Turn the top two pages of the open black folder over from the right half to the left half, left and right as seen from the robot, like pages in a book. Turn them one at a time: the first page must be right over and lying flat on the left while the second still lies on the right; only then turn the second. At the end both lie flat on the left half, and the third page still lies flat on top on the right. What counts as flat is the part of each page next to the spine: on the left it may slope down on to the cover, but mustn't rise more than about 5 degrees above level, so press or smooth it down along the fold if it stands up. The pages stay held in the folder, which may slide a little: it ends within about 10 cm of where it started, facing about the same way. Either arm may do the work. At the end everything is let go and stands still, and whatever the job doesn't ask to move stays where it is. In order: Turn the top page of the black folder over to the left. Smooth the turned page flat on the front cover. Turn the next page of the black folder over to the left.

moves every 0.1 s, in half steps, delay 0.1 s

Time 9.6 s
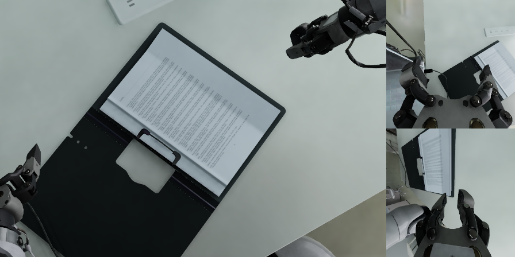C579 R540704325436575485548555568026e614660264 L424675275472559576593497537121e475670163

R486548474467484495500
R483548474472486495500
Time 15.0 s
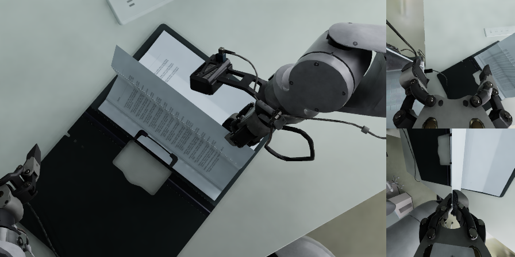C579 R510694281453586479554547570001e618636285 L424675275472559576593497537121e475670163

R467492459506496502540
R462504453507500500540
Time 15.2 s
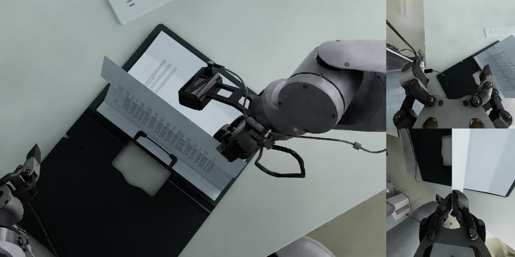C579 R507692277453587482554544572005e615638286 L424675275472559576593497537121e475670163

R455504434506498502540e452538497
R456514437503498502540e455544489
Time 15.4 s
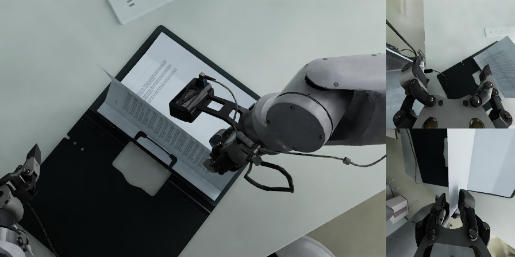C579 R503693273453587485555541573036e611640287 L424675275472559576593497537121e475670163

R458524433498498503540
R464528439498500503537
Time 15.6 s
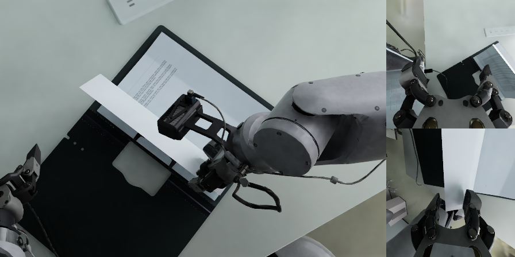C579 R499694267452587486554541573065e607644286 L424675275472559576593497537121e475670163

R465536445498500503521
R464542447498500503509
